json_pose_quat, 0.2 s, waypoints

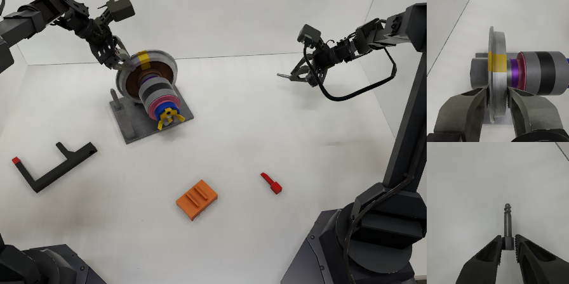R 511 -333 76, 34 57 -75, 87 -50 1, 12. L 516 125 182, 14 -47 -87, -95 -30 1, 23. Camera -119 -3 715, 56 -8 -83, -15 -99 -1
{"right": {"position": [0.511, -0.333, 0.076], "rotation": [0.173, -0.809, -0.469, -0.310], "gripper": 0.012}, "left": {"position": [0.516, 0.125, 0.182], "rotation": [0.153, 0.780, -0.572, 0.201], "gripper": 0.023}}

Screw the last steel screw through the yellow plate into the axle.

{"right": {"position": [0.508, -0.282, 0.096], "rotation": [0.166, -0.819, -0.451, -0.313], "gripper": 0.000}, "left": {"position": [0.515, 0.125, 0.182], "rotation": [0.154, 0.777, -0.576, 0.202], "gripper": 0.001}}
